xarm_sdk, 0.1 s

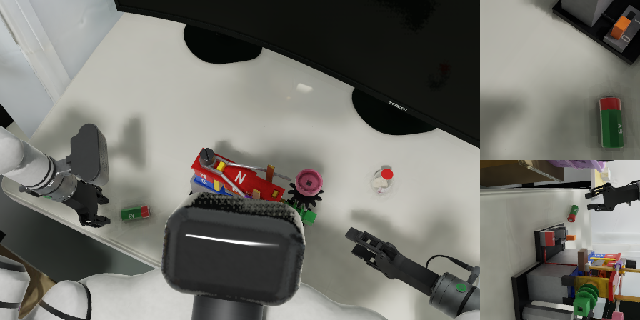R 209 -184 165, 49 78 -38, 15 35 92, 53. L 247 285 54, 7 -24 -97, -95 -30 1, 36. Camera -44 -20 981, 42 5 -91, 13 -99 0
right.set_servo_cartesian([208.8, -184.5, 165.5, 112.4, 3.3, 149.2])
right.set_gripper_position(730)
left.set_servo_cartesian([247.4, 284.7, 54.1, 179.6, -14.4, -72.4])
left.set_gripper_position(488)

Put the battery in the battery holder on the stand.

right.set_servo_cartesian([209.3, -183.7, 165.5, 112.4, 3.3, 149.2])
right.set_gripper_position(728)
left.set_servo_cartesian([247.3, 284.8, 50.8, 179.4, -14.6, -72.2])
left.set_gripper_position(484)
